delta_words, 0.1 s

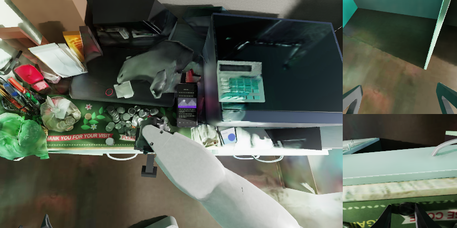R -7 576 51, 0 100 0, -100 0 9, 28. L -494 823 -261, -36 62 69, 92 14 36, 89. Base. Camera 590, 10 96 26, 100 -10 0

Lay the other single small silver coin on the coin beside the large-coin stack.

R right 1 tipaway 0 close 10 L right 0 tipaway 0 close 1 B500500500
